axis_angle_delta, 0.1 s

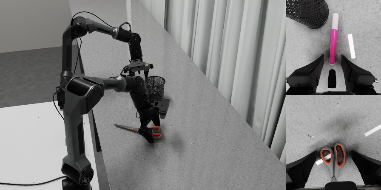R 309 -156 19, 30 -16 -94, -48 -87 -1, 100. L 353 219 19, 12 -27 -95, -95 26 -19, 46. Camera 26 -1061 808, 21 81 -55, 97 -26 0

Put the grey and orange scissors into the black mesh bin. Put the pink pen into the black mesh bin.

right position: 0.0 0.1 -0.6; rotation: 0.20 0.96 0.22 0.3
left position: 0.1 0.4 -0.6; rotation: 1.00 -0.02 -0.07 1.2; gripper: 4.5
